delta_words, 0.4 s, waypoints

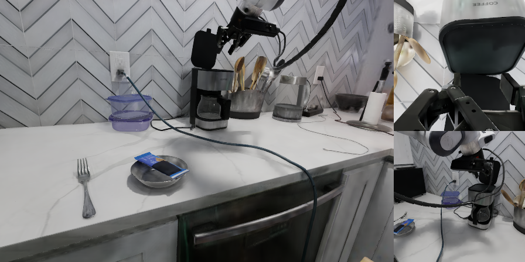R 109 -56 880, -31 75 58, -89 -1 -46, 49. Camera 269, 2 31 95, 100 -5 0

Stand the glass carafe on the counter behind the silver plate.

R right 39 down 58 near 76 tipnear 4 ccw 5 tipright 3 open 17
